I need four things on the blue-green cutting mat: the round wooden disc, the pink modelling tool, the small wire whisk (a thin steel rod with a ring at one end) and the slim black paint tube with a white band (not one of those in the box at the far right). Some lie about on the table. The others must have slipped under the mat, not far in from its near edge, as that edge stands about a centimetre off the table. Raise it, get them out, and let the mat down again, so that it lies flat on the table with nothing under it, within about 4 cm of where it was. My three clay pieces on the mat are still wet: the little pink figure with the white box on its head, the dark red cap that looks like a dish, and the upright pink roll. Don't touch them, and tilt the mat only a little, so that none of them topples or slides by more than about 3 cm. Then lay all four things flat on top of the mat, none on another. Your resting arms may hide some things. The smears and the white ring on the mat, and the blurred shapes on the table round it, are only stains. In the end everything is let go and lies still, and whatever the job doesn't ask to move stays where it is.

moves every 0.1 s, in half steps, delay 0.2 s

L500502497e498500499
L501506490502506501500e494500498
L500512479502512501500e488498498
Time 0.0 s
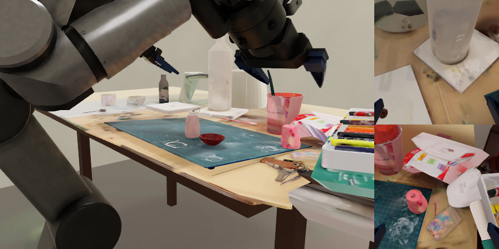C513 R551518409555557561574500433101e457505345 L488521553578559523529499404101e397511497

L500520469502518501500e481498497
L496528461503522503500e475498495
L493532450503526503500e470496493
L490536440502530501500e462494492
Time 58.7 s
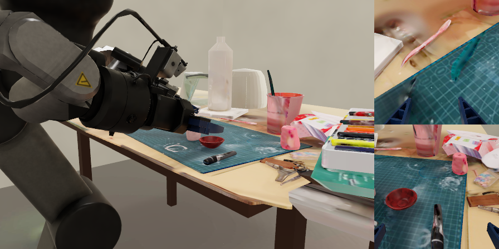C513 R506537403566531568572500430101e420467332 L511549512588547491490500400043e390488525

L556494511505524509500
L546496510504520508500
L560488519508524509500
L567490514505528512500
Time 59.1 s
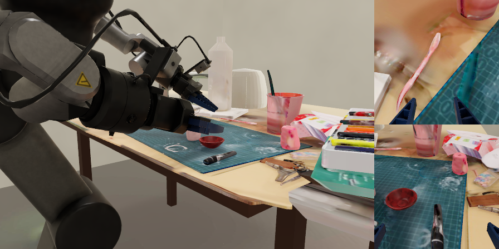C513 R506537403566531568572500430101e420467332 L525548512580554475470500405037e418468538

L557490513508524509500
L537492512508516506500
L512502505503506505500
L505500504e497506500
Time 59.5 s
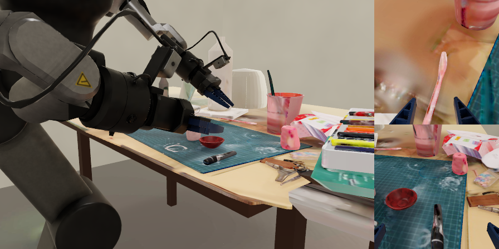C513 R506537403566531568572500430101e420467332 L536546514571560464455500411037e440456533

Le491510505
hold
hold
hold
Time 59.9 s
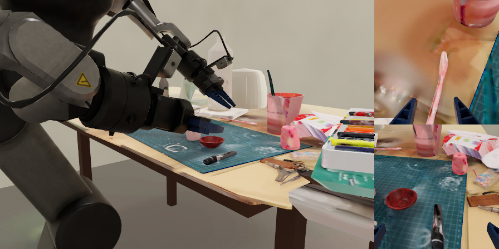C513 R506537403566531568572500430101e420467332 L537546514570562463453500412037e442456532

L506510499
L509522495
L517540486498502499500
L524550481
L518544484
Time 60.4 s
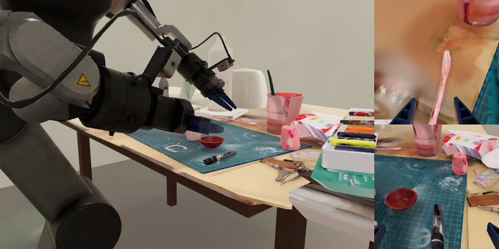C513 R506537403566531568572500430101e420467332 L539549514570562464454501411037e444459531

L513530487e507544480
L509516495e499532489
L505510494
L503504497500502500463
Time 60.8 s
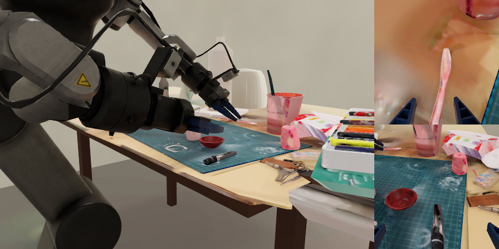C513 R506537403566531568572500430101e420467332 L542557512570561463453501412037e447468526

L500504497499502502463
L500502497499500502478
L500502497500500500488
L500502497500500500488
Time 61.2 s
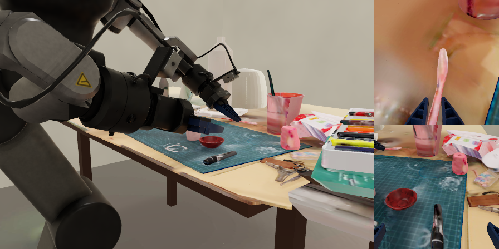C513 R506537403566531568572500430101e420467332 L543557512570561463453500412013e447470525

L498502499500500500488
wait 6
L497492497
L497484497
L487474487
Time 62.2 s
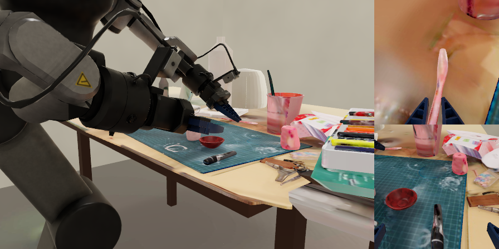C513 R506537403566531568572500430101e420467332 L543557512570561463453500412013e447469525

L480468478
L459476453
L444486435
L432494425
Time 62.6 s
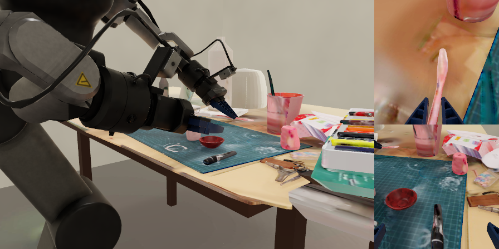C513 R506537403566531568572500430101e420467332 L538554508570562463453501412013e442465530

L432494428
L450502445
L465508461
L484514484
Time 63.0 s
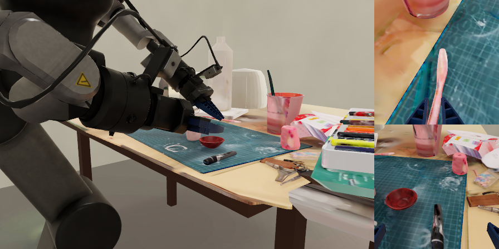C513 R506537403566531568572500430101e420467332 L526553494570561463453501412013e431464536

L497518495
L503514500
L503508497
hold
